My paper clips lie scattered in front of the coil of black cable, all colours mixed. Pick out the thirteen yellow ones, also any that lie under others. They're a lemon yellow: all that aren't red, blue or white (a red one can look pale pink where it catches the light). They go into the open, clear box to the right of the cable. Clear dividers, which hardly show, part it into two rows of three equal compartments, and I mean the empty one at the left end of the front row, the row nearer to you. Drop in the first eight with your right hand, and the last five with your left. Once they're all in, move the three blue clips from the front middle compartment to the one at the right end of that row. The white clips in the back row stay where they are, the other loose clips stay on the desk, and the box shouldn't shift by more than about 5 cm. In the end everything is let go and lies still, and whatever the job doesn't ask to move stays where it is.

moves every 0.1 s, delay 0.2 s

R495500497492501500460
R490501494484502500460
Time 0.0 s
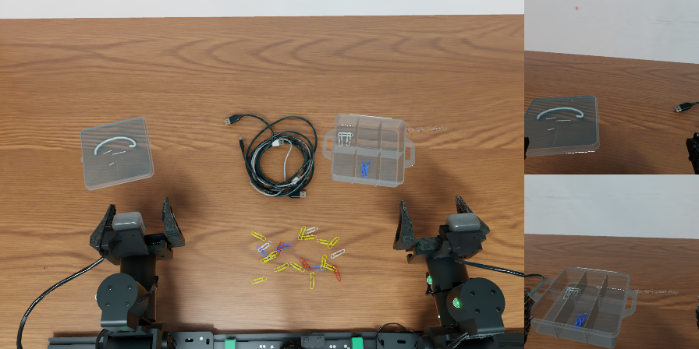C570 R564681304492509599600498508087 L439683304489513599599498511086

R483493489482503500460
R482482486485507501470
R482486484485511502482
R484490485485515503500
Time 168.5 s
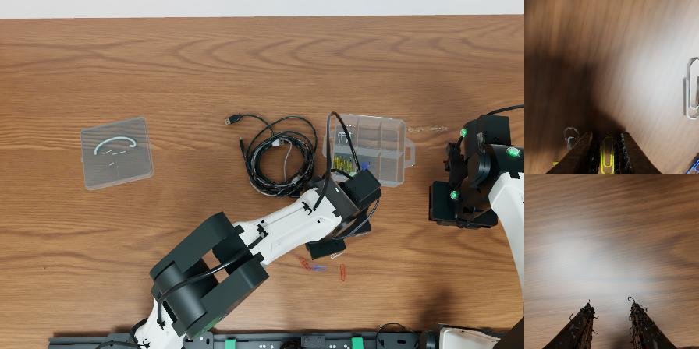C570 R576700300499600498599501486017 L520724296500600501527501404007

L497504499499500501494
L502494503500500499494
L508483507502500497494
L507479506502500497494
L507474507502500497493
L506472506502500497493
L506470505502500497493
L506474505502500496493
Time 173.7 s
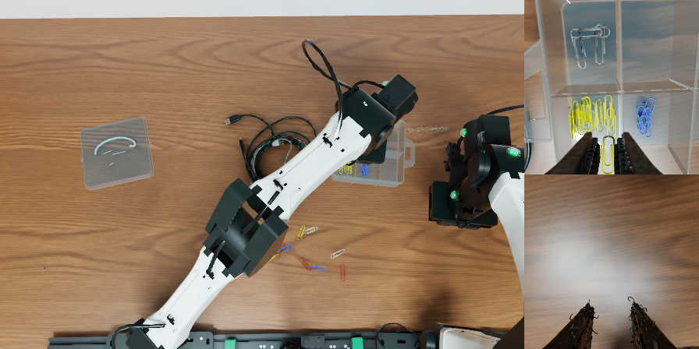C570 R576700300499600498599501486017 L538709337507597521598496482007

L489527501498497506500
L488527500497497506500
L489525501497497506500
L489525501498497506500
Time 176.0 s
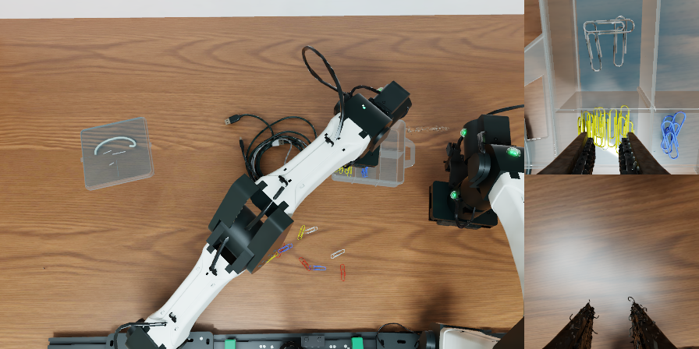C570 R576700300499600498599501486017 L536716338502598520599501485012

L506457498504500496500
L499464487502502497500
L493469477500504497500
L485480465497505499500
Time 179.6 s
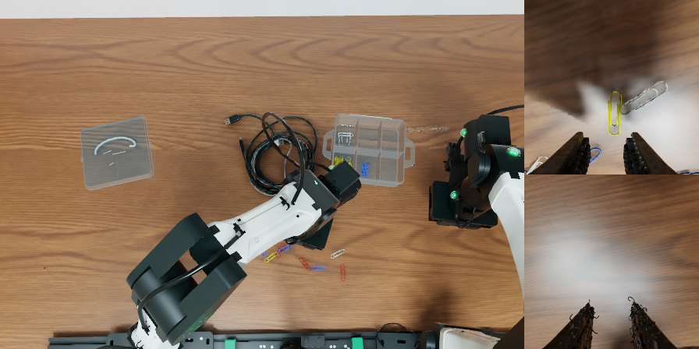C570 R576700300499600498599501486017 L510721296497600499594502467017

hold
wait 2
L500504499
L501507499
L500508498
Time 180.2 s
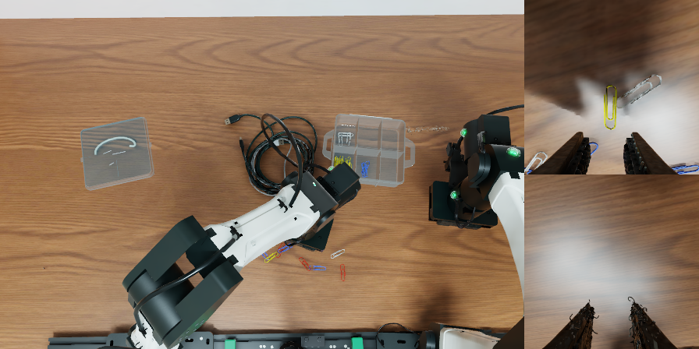C570 R576700300499600498599501486017 L511720296499600500594501466017

L499509498
L498511499
L498509499
L498510499
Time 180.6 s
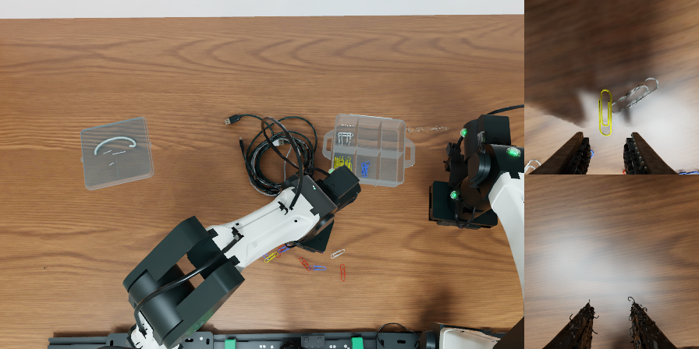C570 R576700300499600498599501486017 L511722296500600501594500466017

L498512499
L497511499498500502500
L497511498498500503500
L497510498498500503500
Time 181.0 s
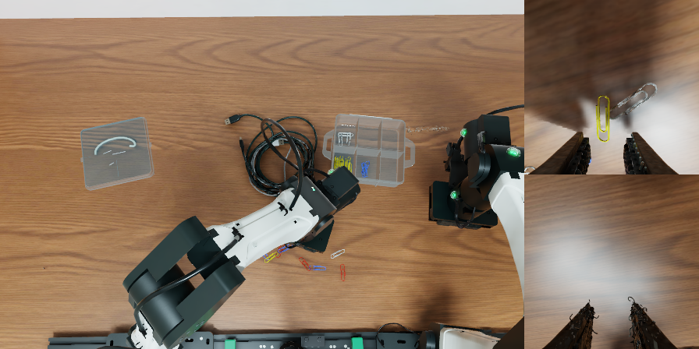C570 R576700300499600498599501486017 L512722296501600501594500466017

L496510498498499503500
L496510498498499503500
L496510498498499503500
L497509498498499503500
L498507499
L499503500
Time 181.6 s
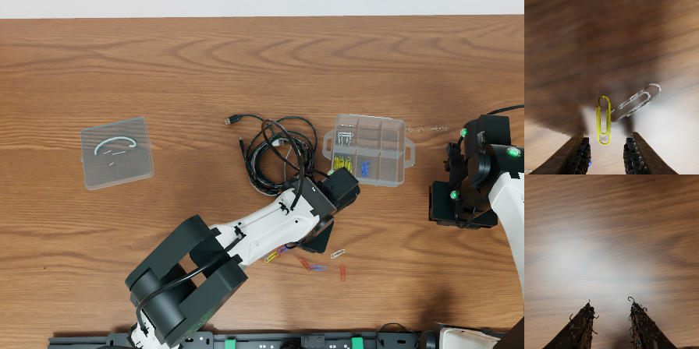C570 R576700300499600498599501486017 L511724296500600500594500465017

L499503500
L499503500
L499503500
L499503500499500501482
L499503500499500501482
L499503500499500501493
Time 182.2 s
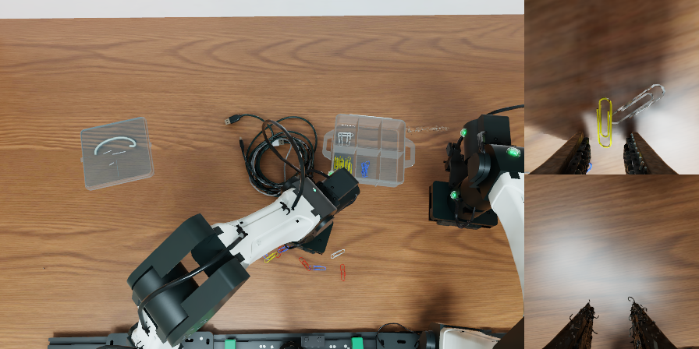C570 R576700300499600498599501486017 L511724296499600500594501465012

L499503500499499501493
L499503500499499501493
L504493504501499499493
L509484508503500497493
L509479508503500497493
L509475508503500497493
L505474505502500498493
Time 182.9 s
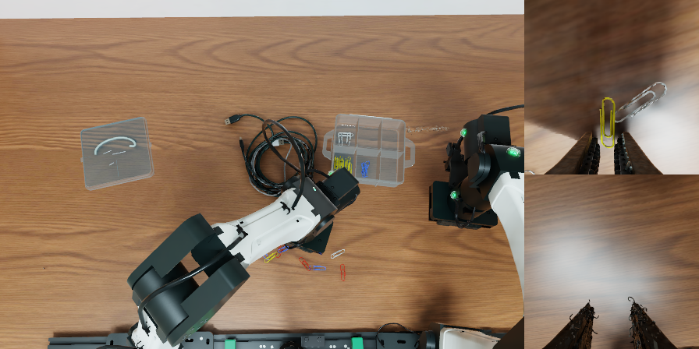C570 R576700300499600498599501486017 L511723296499600500594501465008

L503474504502500498493
L504477504502500497493
L506479506503500496493
L508480507504500495493
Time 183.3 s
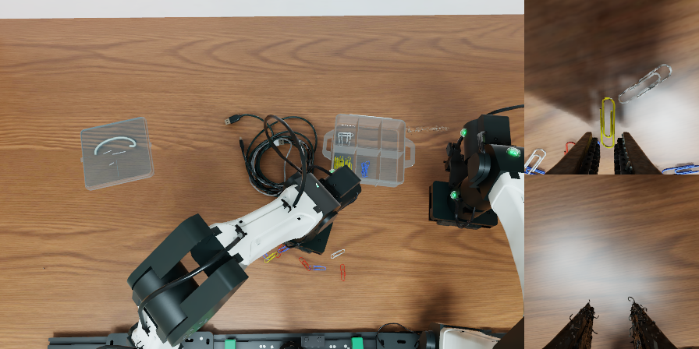C570 R576700300499600498599501486017 L509721294495600497594504465008

L509480508504500495493
L509480508504500495493
L509480508505500494493
L510481509505500494493
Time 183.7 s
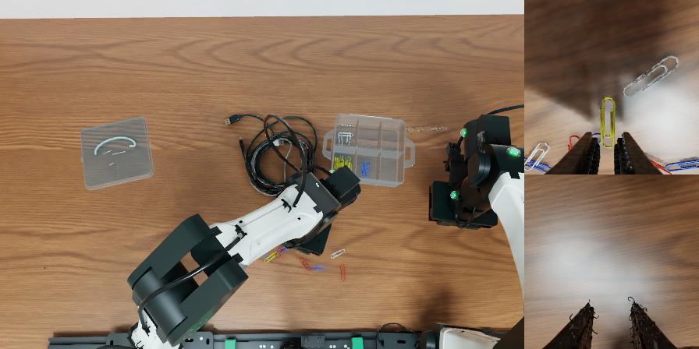C570 R576700300499600498599501486017 L509721294494600496594504465008

L509481508505500494493
L508483507504500495493
L505489505502500497493
L502496503
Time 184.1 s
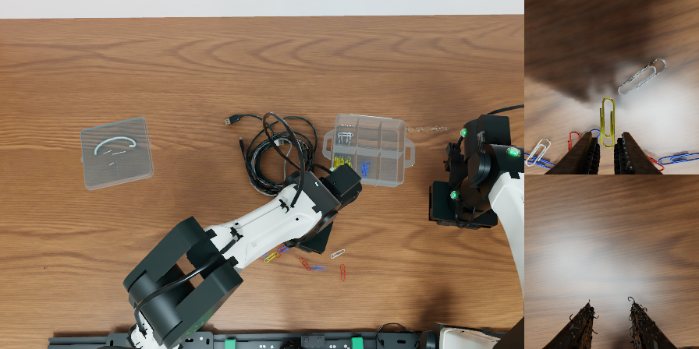C570 R576700300499600498599501486017 L510718295497600498594502465008

hold
hold
hold
L503495505502498500493
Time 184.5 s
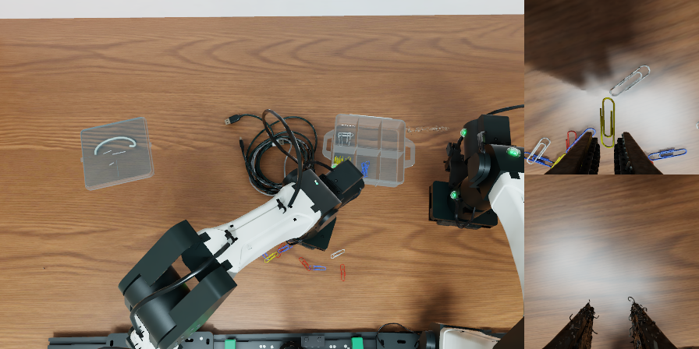C570 R576700300499600498599501486017 L511716296499600500594501465008

L507489511504496500493
L514483522505494499493
L518482530505493499493
L515490529504493501493
L511499532503493503493
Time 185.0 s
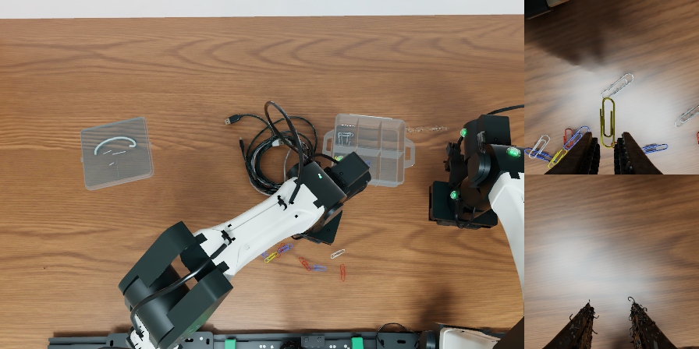C570 R576700300499600498599501486017 L515710299502600503594499467008

L511503535503492504493
L512503536504492504493
L513504538504492504493
L514506540504492504493
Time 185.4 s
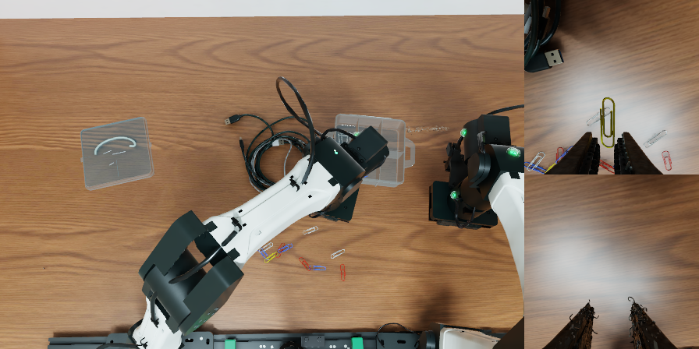C570 R576700300499600498599501486017 L523704308504600507596498470008

L514509539504492503493
L512514539504492503493
L511517536504492503493
L508519533503492504493
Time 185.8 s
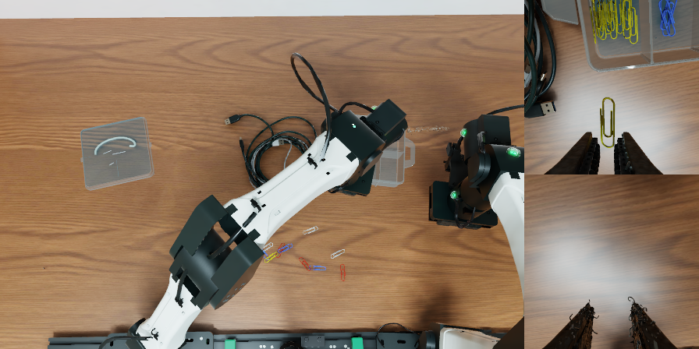C570 R576700300499600498599501486017 L530702320504599511597499475008

L503525525503492504493
L500528520504492503493
L499528516504492503493
L494525511502493505493
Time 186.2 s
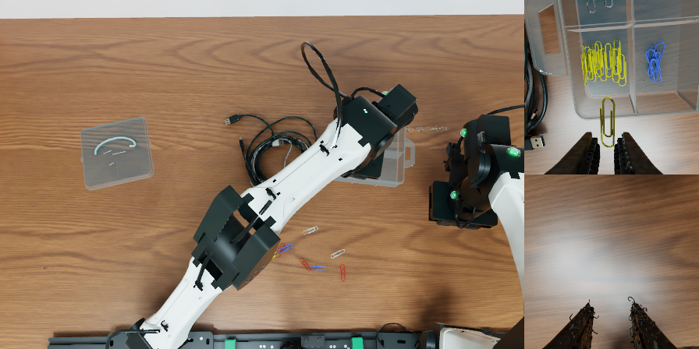C570 R576700300499600498599501486017 L534704327504599514598499479008

L492529507499494506493
L492530507499496505493
L494528507500496504493
L493527507500496504493
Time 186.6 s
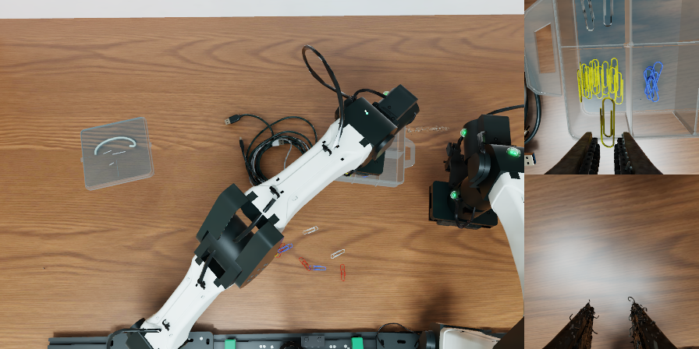C570 R576700300499600498599501486017 L536706330505598518598499482008

L490530505499496505493
L490532505499497505493
L488532504498497506493
L487530503498497506493
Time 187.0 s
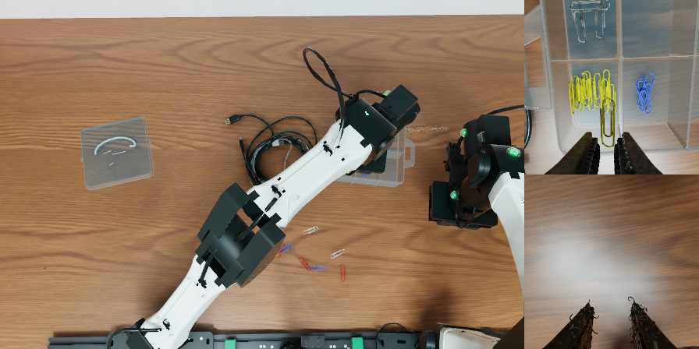C570 R576700300499600498599501486017 L538707332507598521598497482008

L487528503498497506514
L487527502497497506505
L487525502497497506500
L488525502498497506500
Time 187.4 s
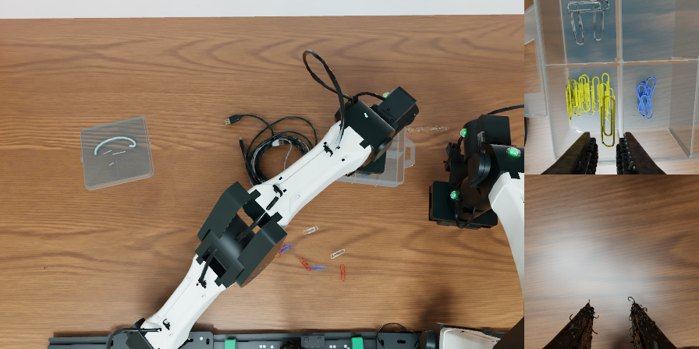C570 R576700300499600498599501486017 L538709332507597521598496483013

L488525502498497506500
L490522501498497505500
L493514501499498504500
L497505501
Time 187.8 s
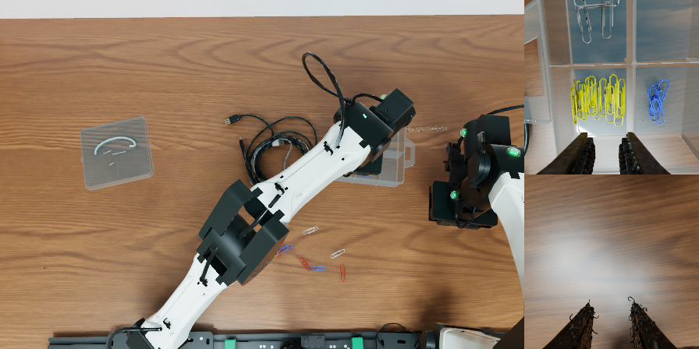C570 R576700300499600498599501486017 L536713333504598520599499484012

hold
hold
hold
hold
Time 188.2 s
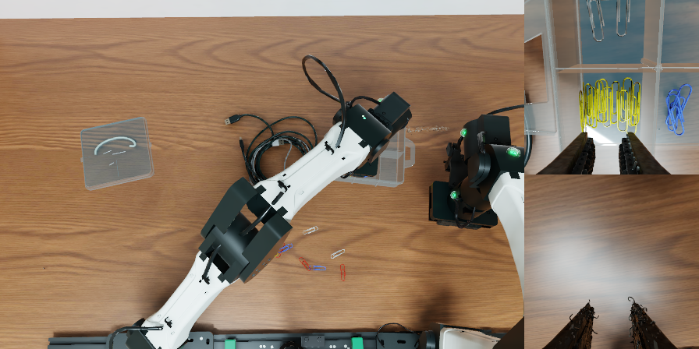C570 R576700300499600498599501486017 L535715333501598519599502485012

L504492504501500498500
L508485509503500496500
L508476511503500496500
L507469511503500496500
L505469507502500497500
L504472503
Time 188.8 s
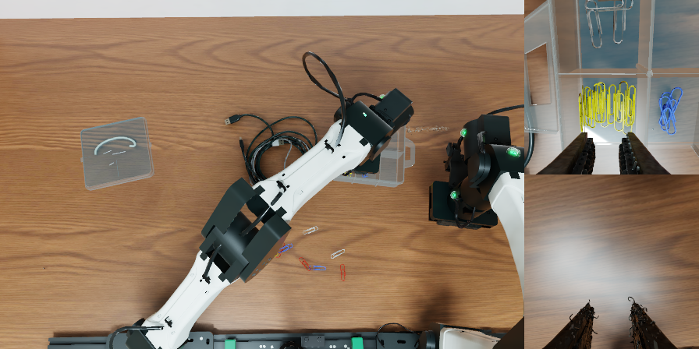C570 R576700300499600498599501486017 L535712334502598521599501485012

L497480493500506499500
L491486485498512500500
L482487474497515501500
L480479469498517498500
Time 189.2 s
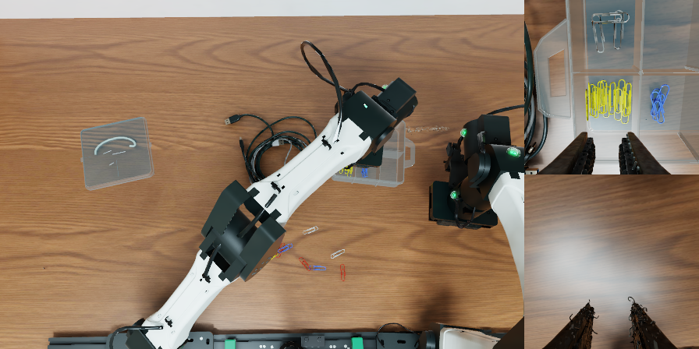C570 R576700300499600498599501486017 L535706335502598521599501486012

L481473470499516496500
L481476468499516496506
L480484467498517497506
L479489466498516498500
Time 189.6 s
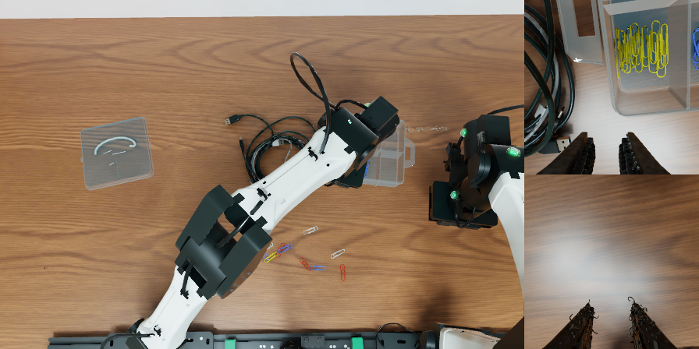C570 R576700300499600498599501486017 L526708324500599516596505472013

L480492466497517498500
L481492466498517497500
L483492466498517497500
L483494466497517497500
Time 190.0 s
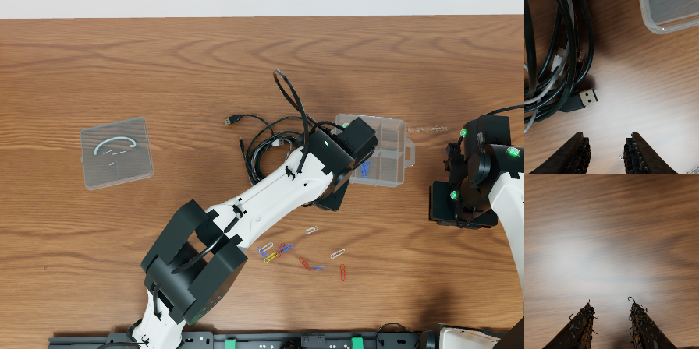C570 R576700300499600498599501486017 L516709314499599512592506460017

L483497465497517497500
L484499466497517497500
L484501466497517498500
L486502468497517497500
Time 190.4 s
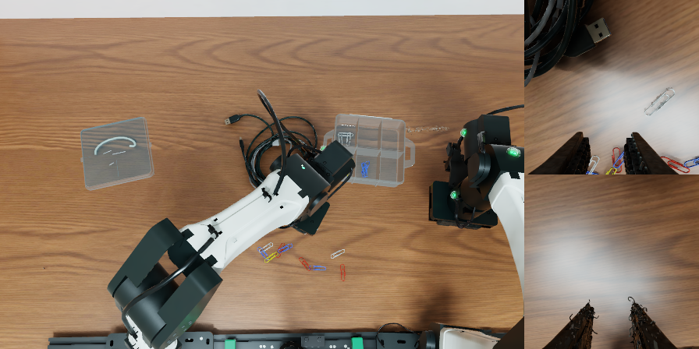C570 R576700300499600498599501486017 L507712304499600509586506449017

L489503470497517497500
L496499478498513496500
L499499482498513496500
L501500484498513496500
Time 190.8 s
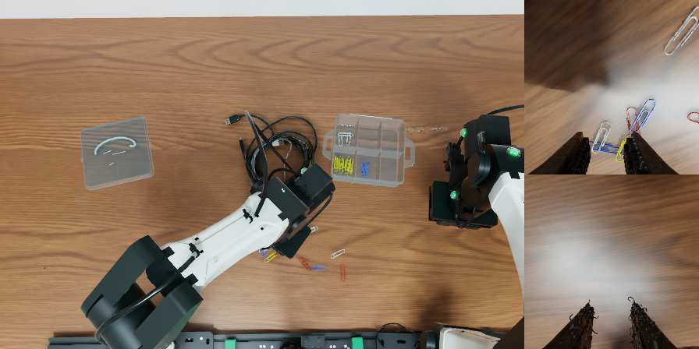C570 R576700300499600498599501486017 L499716295497600505579505439017

L500500483498513497500
L501499485498512497500
L503497487499511496500
L505495491499509495500
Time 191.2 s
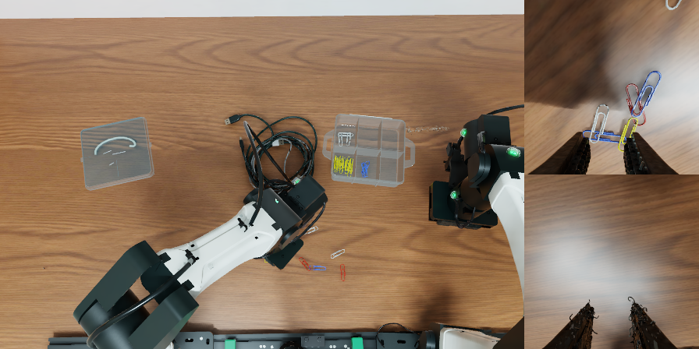C570 R576700300499600498599501486017 L496718291496600503574505433018

L506495492499510496500
L506496492498511496500
L505498491498512496500
L505499490497513497500
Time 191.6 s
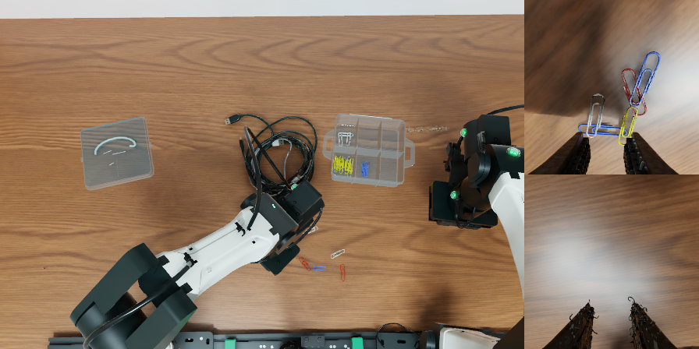C570 R576700300499600498599501486017 L494720289496600502569504428018

L505498491498511497500
L507496493498509496500
L507496494498506496500
L508495495499505496500
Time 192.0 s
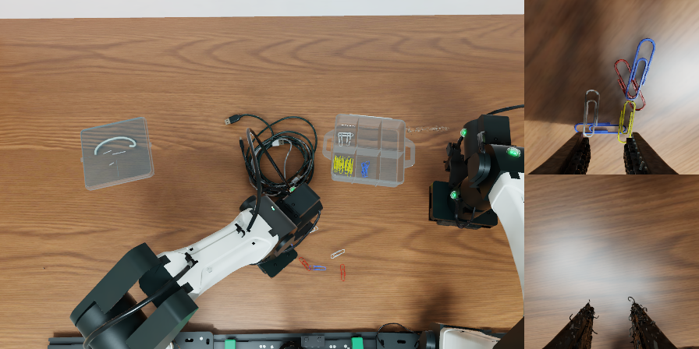C570 R576700300499600498599501486017 L493721287495600501564504423018

L508495495499504496500
L508495495499504496500
L507495496499504496500
L505495498500503497500
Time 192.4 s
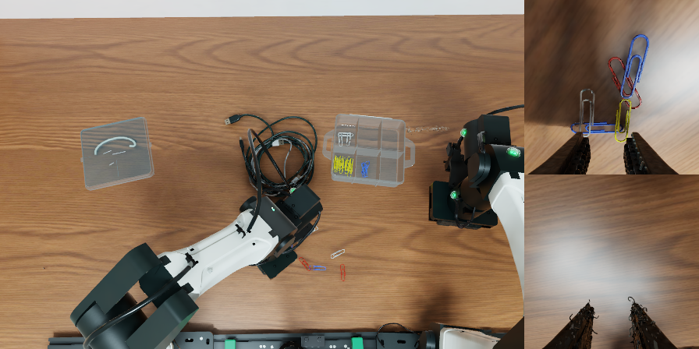C570 R576700300499600498599501486017 L494721287496600500562502422018

L503496499
L502498500
hold
hold
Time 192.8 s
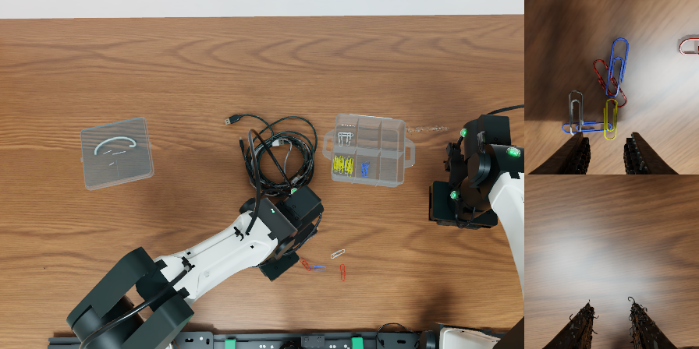C570 R576700300499600498599501486017 L495720286499600499560500420018

hold
L501503500
L501506499
L501509498
L498508497
L497509497
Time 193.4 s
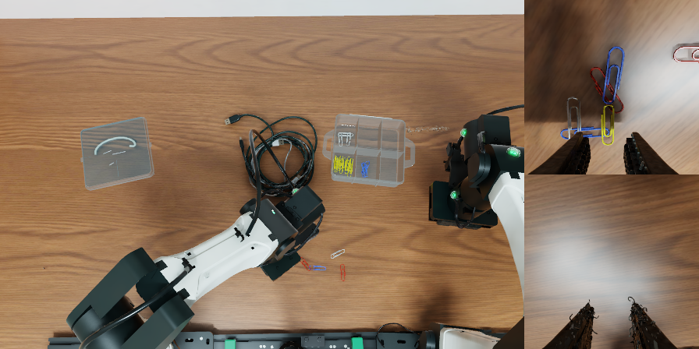C570 R576700300499600498599501486017 L496720286500600500559500419018

L497509498
L496510498498499502500
L496511498498499503500
L496510498498499503500
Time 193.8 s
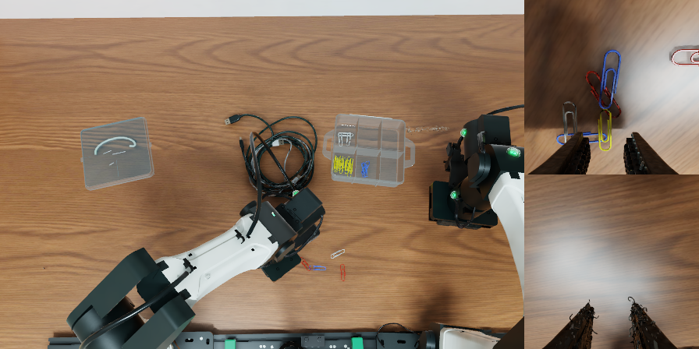C570 R576700300499600498599501486017 L497721286501600501559500419018

L495510498498499503500
L495509498498499503500
L495508497498499503500
L496508498498499503500
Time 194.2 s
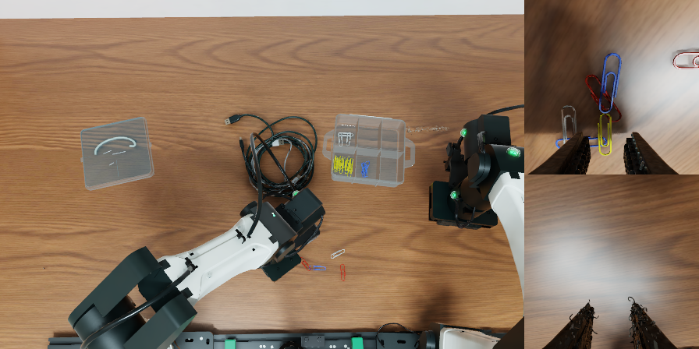C570 R576700300499600498599501486017 L497722286501600501559500419018

L496508498498499503500
L496506498498499502500
L497503499
hold
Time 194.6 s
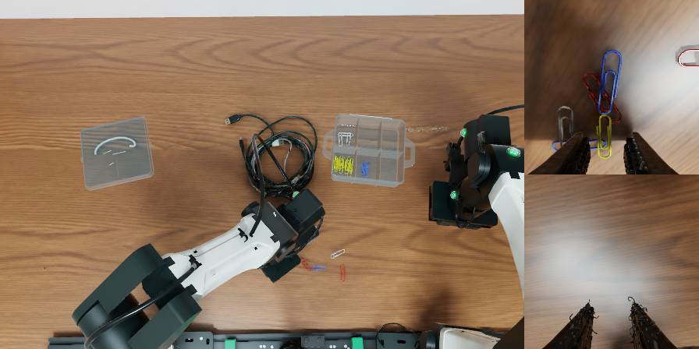C570 R576700300499600498599501486017 L496723286500600500559500419018

hold
hold
L500501500500499500488
L500501500500500500488
hold
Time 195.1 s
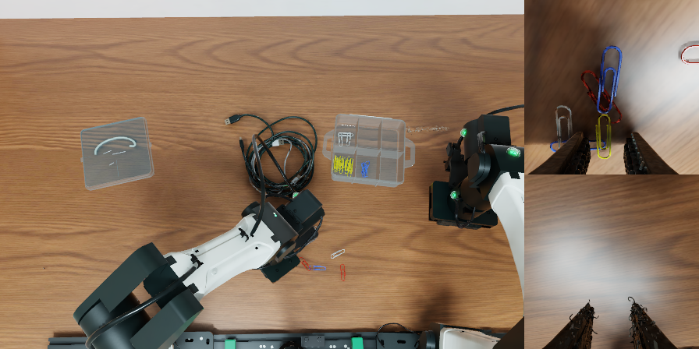C570 R576700300499600498599501486017 L496723285499600500559500419014

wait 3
L505492504502500498500
L510485508503500496500
L509481508503500497500
L508477507503500497500
L507474506503500497493
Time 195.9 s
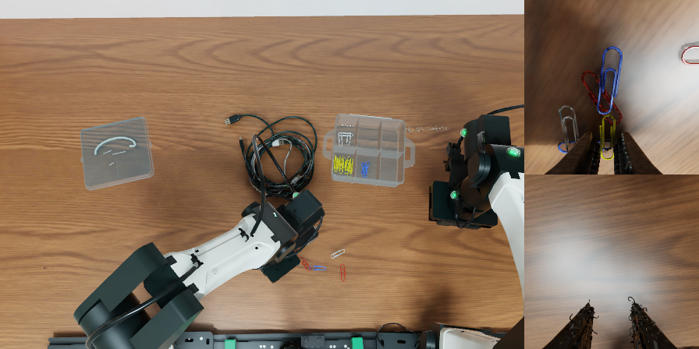C570 R576700300499600498599501486017 L496724285499600500559500419007

L506472505502500497493
L506476506503500497493
L508481506503500496493
L508484507504500496493
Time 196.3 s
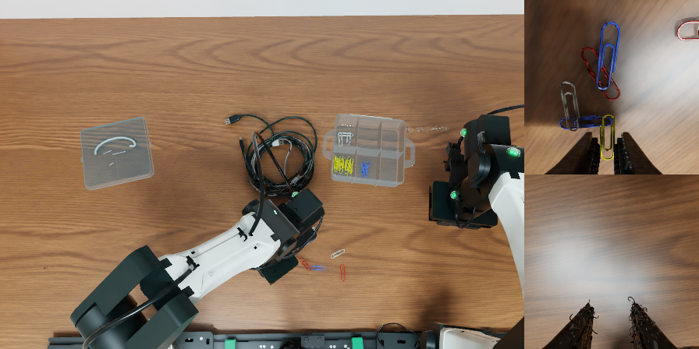C570 R576700300499600498599501486017 L494721284496600497559500419007

L509484508504500496493
L509484508504500496494
L509484508504500496493
L509484508504500495493
L508486508504500496494
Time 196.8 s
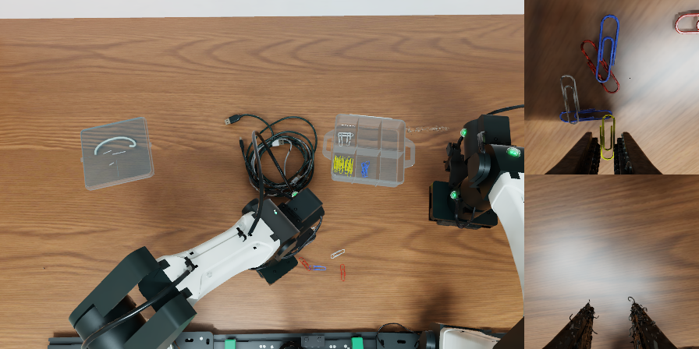C570 R576700300499600498599501486017 L494720284495600496559500419007

L505492505502500498493
L502497502
hold
hold
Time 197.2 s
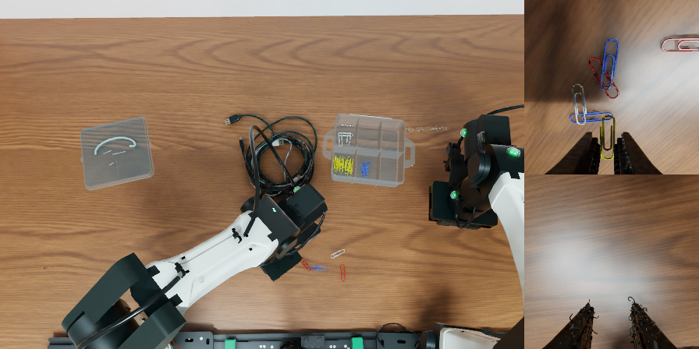C570 R576700300499600498599501486017 L496716286499600500559500419007

hold
L505495507502493499493
L511489514503487498494
L518486523504483498494
L521487529503482499493
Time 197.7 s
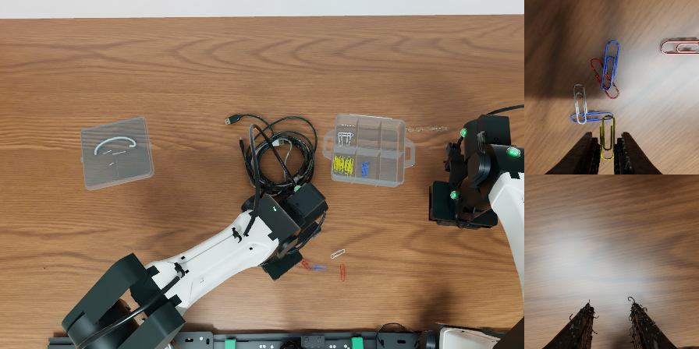C570 R576700300499600498599501486017 L497716286499600500559500420007

L519492530502483501493
L519495532502483501494
L519496534502483501494
L520498535502483502494
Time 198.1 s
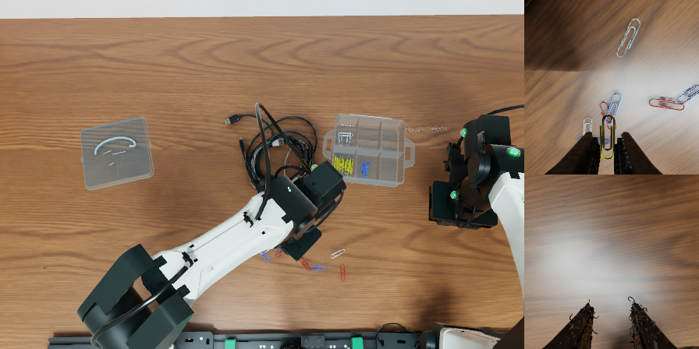C570 R576700300499600498599501486017 L505709294504600504571500429007

L520500536503483502493
L521502537503483502493
L520503537503483502493
L520505538503483501493
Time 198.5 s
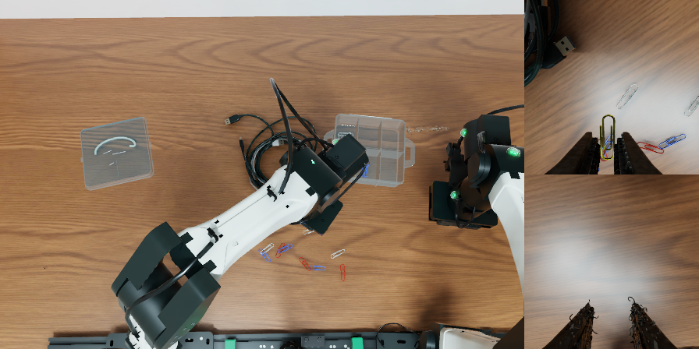C570 R576700300499600498599501486017 L515705305504600507582501442007

L519507538503483501493
L519508538502483502493
L519512539502482502493
L519515537503483501493
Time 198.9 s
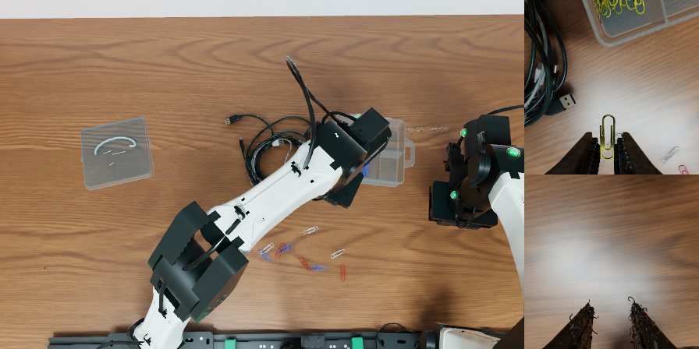C570 R576700300499600498599501486017 L524703317505599511589501455007

L515517533503484501493
L506515522502488502493
L502519518502487503493
L500521516502486503493
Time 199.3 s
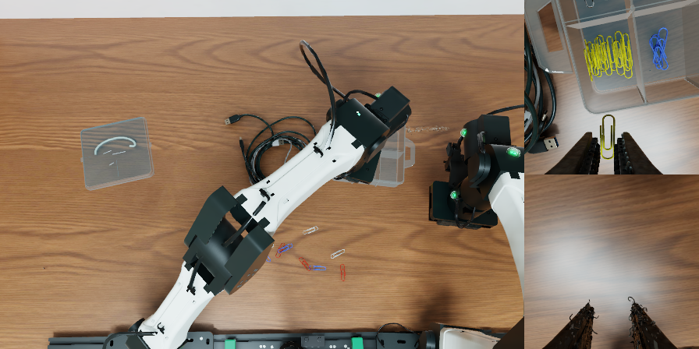C570 R576700300499600498599501486017 L533704327505599515595500468007

L501524515502485503493
L498524512501488503493
L497522509501492503493
L498520509501495502493
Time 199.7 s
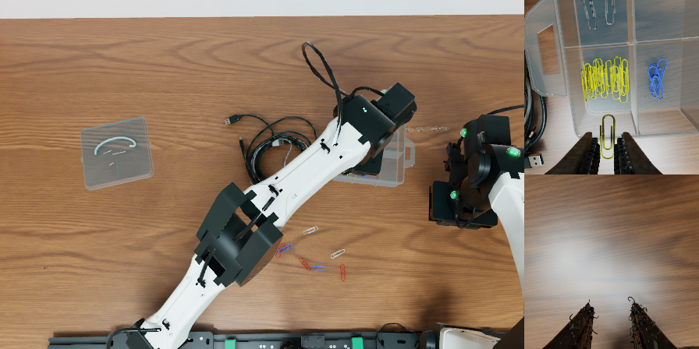C570 R576700300499600498599501486017 L535707330503599517598500480007

L497519508501497502493
L496522507501498503493
L495524506500498503493
L493527505499498504493
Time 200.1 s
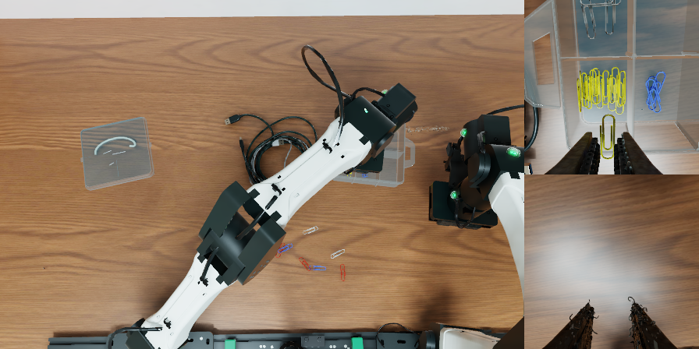C570 R576700300499600498599501486017 L536708332505598519599498484007

L490529503498498505493
L489529501497498506493
L488528500497498506514
L488526501497498506505
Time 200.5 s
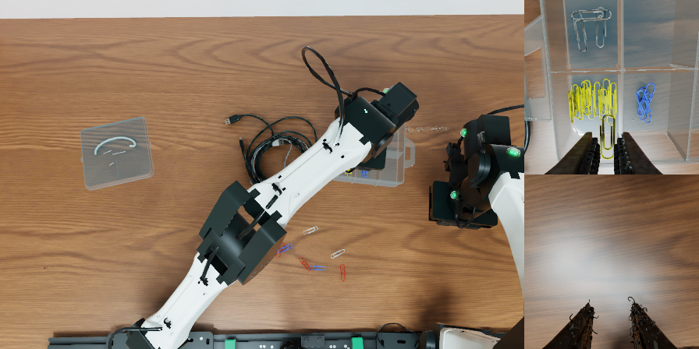C570 R576700300499600498599501486017 L538708334507597521599496484007

L489525501498498506500
L489524501498499506500
L489524501498499506500
L490521501498499505500
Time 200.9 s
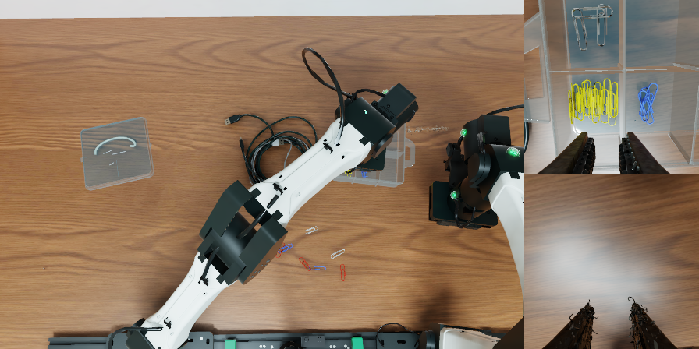C570 R576700300499600498599501486017 L538709334506598521599497484012

L493513501499499503500
L497504501
hold
L501498500
